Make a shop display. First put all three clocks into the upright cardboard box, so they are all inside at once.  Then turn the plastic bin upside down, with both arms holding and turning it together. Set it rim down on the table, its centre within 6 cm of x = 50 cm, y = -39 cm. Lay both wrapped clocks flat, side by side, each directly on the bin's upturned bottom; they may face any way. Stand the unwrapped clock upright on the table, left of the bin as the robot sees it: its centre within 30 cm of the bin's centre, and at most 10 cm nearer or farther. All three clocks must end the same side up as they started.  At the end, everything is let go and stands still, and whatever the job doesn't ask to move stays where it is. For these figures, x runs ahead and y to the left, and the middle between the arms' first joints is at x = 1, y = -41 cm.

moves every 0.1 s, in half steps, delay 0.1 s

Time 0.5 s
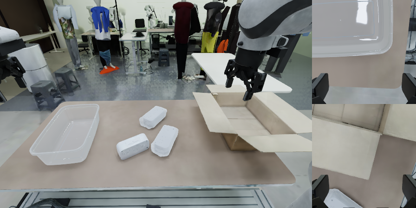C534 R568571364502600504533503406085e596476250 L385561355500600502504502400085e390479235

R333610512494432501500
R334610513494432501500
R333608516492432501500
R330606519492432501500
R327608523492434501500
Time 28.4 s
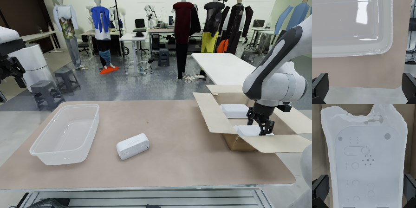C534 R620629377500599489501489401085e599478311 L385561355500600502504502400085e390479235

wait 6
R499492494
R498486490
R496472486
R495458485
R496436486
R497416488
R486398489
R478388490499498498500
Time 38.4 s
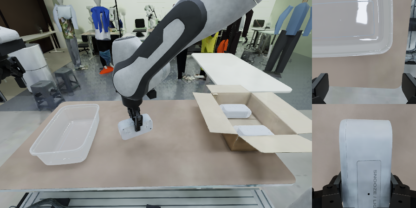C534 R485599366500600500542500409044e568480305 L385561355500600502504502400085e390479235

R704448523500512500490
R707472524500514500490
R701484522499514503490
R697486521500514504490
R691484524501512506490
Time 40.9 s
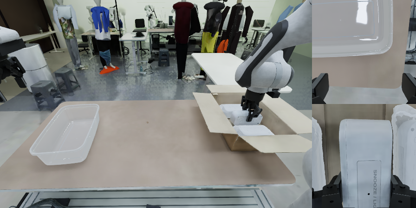C534 R619625398502600497499497400044e597481318 L385561355500600502504502400085e390479235

R500518511506496504490
R500504511508496503490
R501498508509496505490
R501498506506498504490
R500498504506498504490
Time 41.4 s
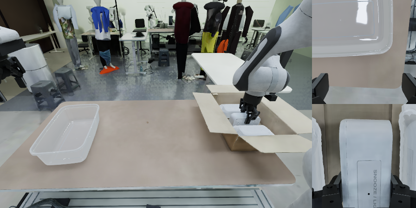C534 R619627399502600497500497400044e597483321 L385561355500600502504502400085e390479235

R499498503506498504490
R499500503506498504517
R499500503506498504517
R499500503506498504517
R499500503506498504511
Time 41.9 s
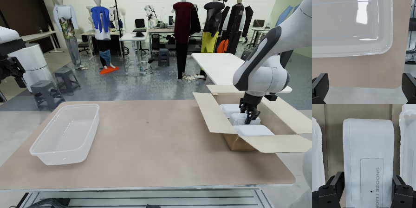C534 R619627399502600497500497400058e597483321 L385561355500600502504502400085e390479235

R499500503506498504500
R500500500504498505500
R500500496
R501500493
R499500494
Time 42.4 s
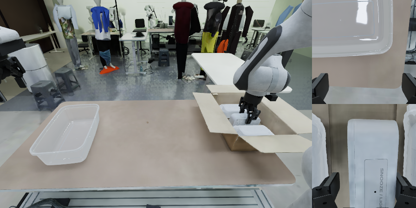C534 R619627400500600500500500400061e597483321 L385561355500600502504502400085e390479235

R498500494
R498500494
R498500494
R498494490
R497488488
R496472486
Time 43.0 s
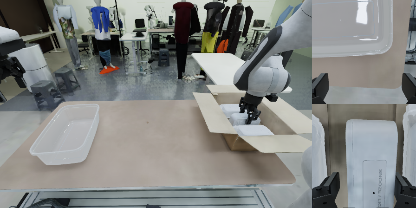C534 R619627399500600499500499400061e598482321 L385561355500600502504502400085e390479235

R496458486
R497434488
R499416492
R497404493
R499396492
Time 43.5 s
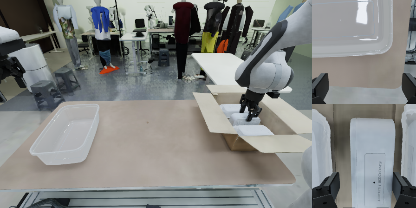C534 R618618401499600502501502400061e597479313 L385561355500600502504502400085e390479235

R473374488501494502500
R448354486505490507500
R399368478512482517475
R360388469518474522475
R328434459522468530479
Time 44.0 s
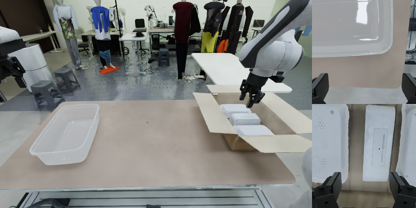C534 R608598403492599509508510401048e596474301 L385561355500600502504502400085e390479235

R314470452525464533487
R313494457528462534500 L493510503495492493460
R319506461529462531500 L485518506487486486460
R324508465531462530500 L475534513478474475460
R323504470531462530500 L468544521470466465462
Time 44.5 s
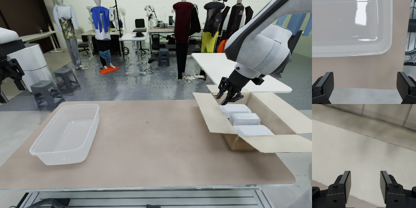C534 R569597396464591522527532409035e592472291 L383564354506600497510497401060e389477241

R321502473531462532500 L457552532462456458471
R319500476531462532500 L452556540457452451480
R319504480533462531500 L448560546454450448489
R320508487532462530500 L446562552452450449500
R316510493531462530500 L444564553452450449500
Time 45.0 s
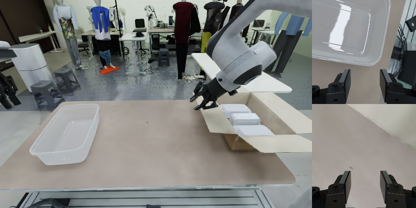C534 R536597390441575528537557426035e587472293 L375574357538590481534467412035e384473264

R309510498531460532500 L445564554452452449500
R305508502530460535500 L443564555454452448500
R303508503531460537500 L441564556455454447500
R301508504531460537500 L439566555455454447500
R301510504532460538500 L437568556455454447500
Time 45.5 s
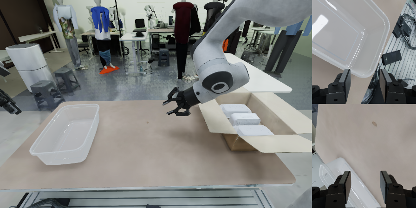C534 R506599386423558525539575446035e579476302 L368584362568569476543436437035e376475292

R298510503532460538500 L435570557457454447500
R298512503532460538500 L435572557455454447500
R298512503532460538500 L442574553456454449500
R298514501532460538500 L448576551456454449500
R315530502535460539500 L461578545457456451500
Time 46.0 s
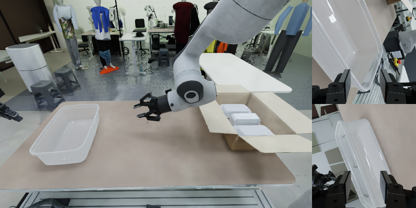C534 R473600383407535513531591471035e567485316 L359596368592538487532411469035e363490317

R332544501536458543500 L471580543460458452500
R369558505533462540500 L484576538465462459500
R401568508529464537500 L495572533468468462500
R431560508524470529500 L501556528476476469500
R451546508519474524500 L504542524481482476500
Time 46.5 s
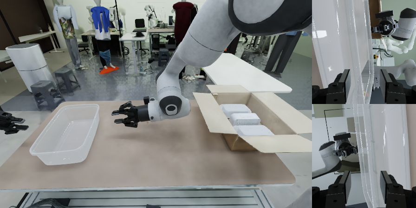C534 R451610382401514498514599494035e556501330 L357609371599513505513401495035e352506328

R468522507512480517500 L501524522489488485500
R479504507507484512500 L496508521494494492500
R486492502503488507500 L493500518498496494500
R488486498503490507500 L493496518
R491486495502490506500 L492496517
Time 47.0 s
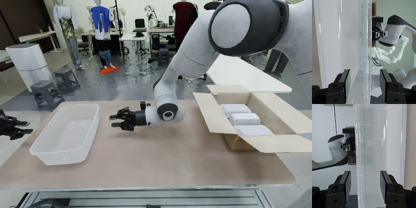C534 R448614384401509495509600499035e553509335 L358613372599509509509400500035e350511330

R492488492502490506500 L493498514
R492488492502490506500 L493498514
R492488492501490506500 L493498514
R492488492500490504500 L493498514
R492488492500490504500 L493498514
R492490492500490504500 L494500511
R492490492500490504500 L497502508
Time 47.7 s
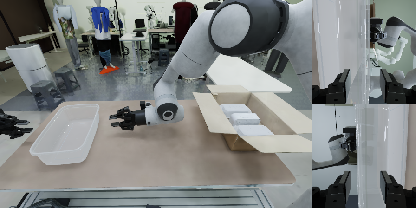C534 R448614384401509495509600500035e553509335 L357612374599508510508400500035e349511330

R492490492500490504500 L497504503
R492490492500490504500 L501504502
R492490492500490504500
R493492494500492504500
R495496498499494503500
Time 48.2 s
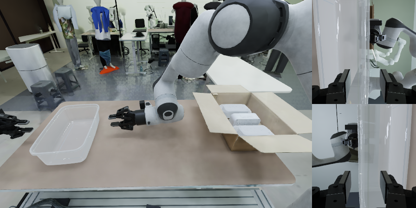C534 R447613383401508492507600501035e553510336 L357612374599507510507400501035e348512330

hold
hold
hold
hold
hold
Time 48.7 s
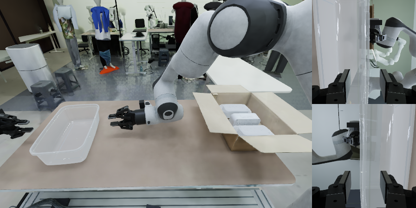C534 R447613383401507491507600501035e553510336 L357612374599507510507400501035e348512330

hold
hold
hold
hold
hold
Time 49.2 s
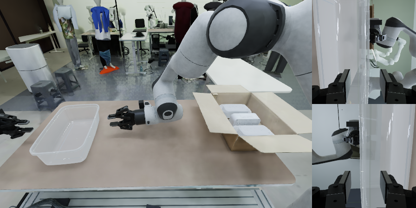C534 R447613383401507490507600501035e551511335 L357612374599507510507400501035e349512331

hold
R475500498 L527502501
R449502494 L552504504
R429504492 L572506506
R416508493 L587508504
R417512499 L586508502
R421514504499508498500 L581504500501498506500
R434512509499508498500 L566500497501498508500
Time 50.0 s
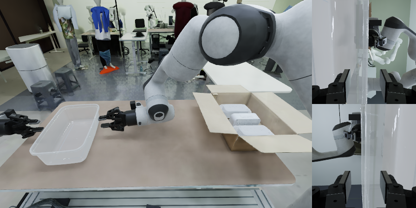C534 R434612379401506487506600501035e547514335 L370614377600503508503400502035e353512333

R444512511499508498500 L555496496501496508500
R458510514499508498500 L541496493504496509500
R470508515499508498500 L529494492504496509500
R480506515498510496500 L520496491504496509500
R487504515498510496500 L513496490504496509500
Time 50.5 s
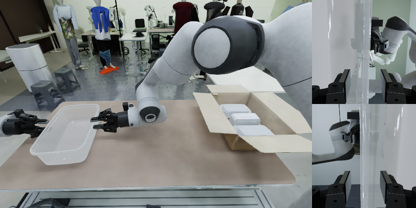C534 R427614379401506486506600501035e544518334 L376614377600504508503400502035e355510333

R490502513498510496465 L511496491503496507464
R490502511499508498465 L511496491503498507464
R489500509499508498469 L511496491503498507467
R488496507498508501478 L513492490504498505476
R484492503500506500484 L518492490504498505484
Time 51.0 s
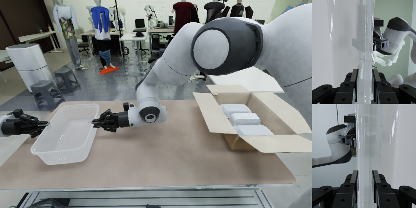C534 R428614381401507488507600501012e544519335 L375614377599505510505400502007e355509333

R484496498500506500487 L522498490502500506493
R485498496500504500488 L523502488502500506493
R485498496500504500488 L523502488502500506493
R485498496500504500488 L523502488
R485498496 L523502488
R485498496 L523502488
R485498496 L523502488
R485498496 L524502490
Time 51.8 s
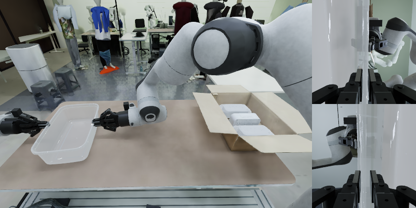C534 R428614381401507488507600501011e544518335 L375613377599505510505400501007e355508332

R485498496 L524504490
R485498496 L524504490
R485498496 L524504490
R485498496 L524504490
R485498496 L524504490
R485498496 L524504490
R485498496 L524504490
R485498496 L524504490
R485498496 L524504490
R485498496 L524504490
R485498496 L524504490
R485498496 L524504490
R485498496 L524504490
R485492496 L521498489
R485488496 L521494489
R487474495 L521480489
R488462497501504502490 L519468489501502502493
R489444496497504503490 L519452489498502501493
R493426494495504504491 L517438488496502500493
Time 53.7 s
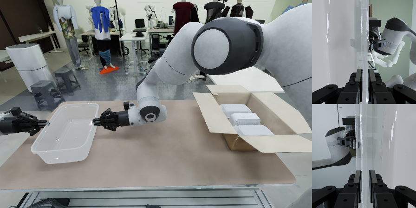C534 R428614382401507488507600501008e545517335 L375611378599505510505400501007e356506331

R499408494486504504492 L521426489485502496493
R506398493477504503492 L525416487477502492493
R517396493464506503493 L532412488466504491493
R523400492452506501493 L539412490454504489493
R533408495441506500493 L547418493442504488493
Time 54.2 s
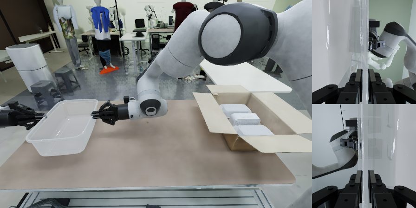C534 R429601383401503489505599485007e548512333 L376600380599504510502401516007e358500327

R539416498432506499493 L554424494433504487493
R544428501422506497493 L560434498425504487493
R548438501416506497493 L563442499416504486493
R551452502407506497493 L565454500407504486493
R552464504402508495493 L568464501402502486493
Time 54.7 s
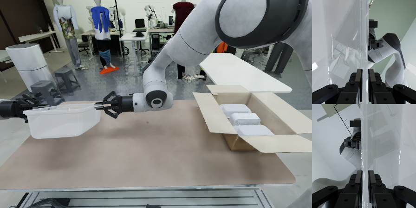C534 R436592386400501491506580441007e555505333 L383592383600502508497420559007e363496325

R554474503395506493493 L568472501397504488493
R554480503392506492493 L569476503392504488493
R554484505388506492493 L570478505389504490493
R554486505386506493493 L570478506385504491493
R556488504384506494493 L571478508385504491493
